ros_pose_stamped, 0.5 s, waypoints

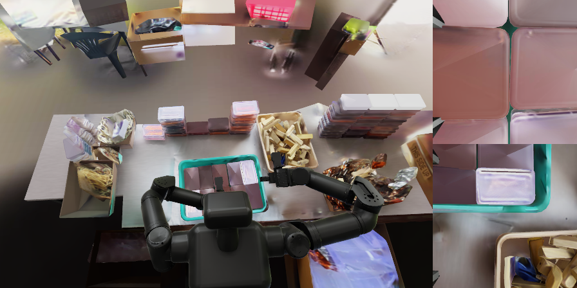R 339 -286 241, 28 1 -96, 6 -100 0, 107. L 279 -18 41, 21 -12 -97, 4 -99 13, 90. Camera -41 34 1436, 46 -2 -89, -5 -100 -1
right_pose: {position: {x: 0.3393, y: -0.2856, z: 0.2407}, orientation: {x: -0.989, y: -0.032, z: -0.142, w: 0.003}}
right_gripper: {position: 0.1066}
left_pose: {position: {x: 0.2794, y: -0.0179, z: 0.0406}, orientation: {x: 0.992, y: 0.028, z: 0.103, w: 0.065}}
left_gripper: {position: 0.0900}

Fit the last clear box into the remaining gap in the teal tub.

right_pose: {position: {x: 0.3391, y: -0.2855, z: 0.2406}, orientation: {x: -0.989, y: -0.032, z: -0.142, w: 0.003}}
left_pose: {position: {x: 0.2793, y: -0.0150, z: 0.0334}, orientation: {x: 0.994, y: 0.035, z: 0.101, w: -0.001}}
left_gripper: {position: 0.0742}
